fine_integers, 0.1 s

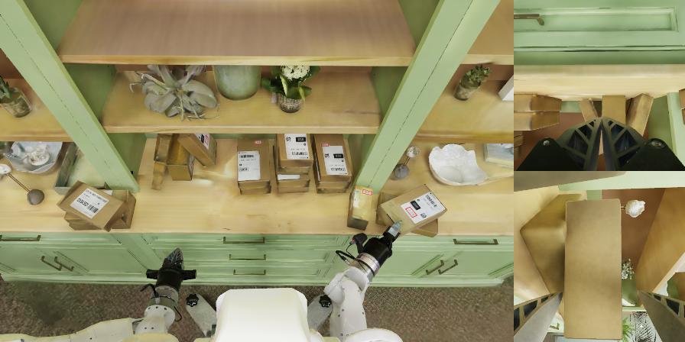R 413 -457 70, 71 -70 -6, 5 -4 100, 73. L 347 266 72, 91 -2 -40, 2 100 1, 0. Camera -3 3 1085, 54 0 -84, -1 -100 -1
41309,-45710,7004,15385,6445,6039,7300,34725,26567,7211,264,19862,-82,0

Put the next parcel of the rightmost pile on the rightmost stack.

41708,-46099,6836,15413,6448,6029,7332,34738,26573,7233,259,19862,-83,0
